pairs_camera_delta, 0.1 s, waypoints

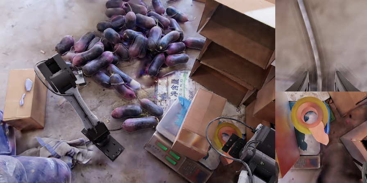R 369 211 843, 24 10 97, 80 54 -26, 97. L -344 -7 1325, 25 33 91, 36 84 -41, 32. Camera 1213, 0 -42 -91

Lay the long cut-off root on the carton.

R: position x=+1 y=+0 z=+0 rotation rx=+0.2 ry=+0.0 rz=+0.1 grip=+1 | L: position x=-4 y=-2 z=+5 rotation rx=-0.2 ry=-0.6 rz=-0.8 grip=-1
